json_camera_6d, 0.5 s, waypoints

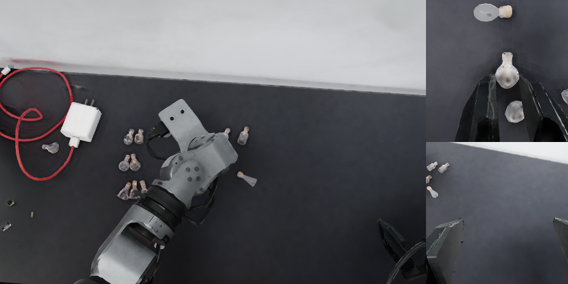R 277 107 602, -24 -55 80, 96 -23 13, 80. L -38 17 777, -22 -2 98, 82 -55 17, 19. Camera 763, 0 -29 -96
{"right": {"position": [0.277, 0.107, 0.602], "rotation": [-0.113, -0.799, -0.591, 0.964, -0.232, 0.130], "gripper": 0.080}, "left": {"position": [-0.038, 0.017, 0.777], "rotation": [-0.534, -0.835, -0.133, 0.817, -0.550, 0.171], "gripper": 0.019}}

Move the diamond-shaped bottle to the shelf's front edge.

{"right": {"position": [0.277, 0.107, 0.602], "rotation": [-0.113, -0.799, -0.591, 0.964, -0.232, 0.130], "gripper": 0.080}, "left": {"position": [-0.038, 0.013, 0.761], "rotation": [-0.521, -0.843, -0.132, 0.827, -0.537, 0.166], "gripper": 0.000}}
